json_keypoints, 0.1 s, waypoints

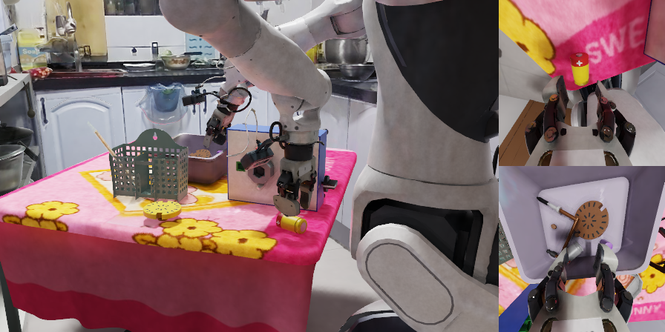R 642 -153 90, 45 6 -89, 13 -99 1, 47. L 234 98 51, 3 -3 -100, -19 -98 3, 51. Camera -159 890 395, 52 -81 -28, -84 -54 0
{"right": {"points": [587.9, -159.5, 196.7, 638.0, -119.5, 89.8, 647.0, -186.1, 90.2]}, "left": {"points": [229.8, 102.3, 171.3, 227.2, 63.3, 52.4, 240.8, 133.3, 50.5]}}

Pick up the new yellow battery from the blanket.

{"right": {"points": [588.5, -157.2, 198.2, 638.0, -116.2, 91.3, 647.2, -183.7, 91.4]}, "left": {"points": [228.7, 97.9, 170.5, 223.0, 62.1, 50.9, 235.3, 131.2, 50.2]}}
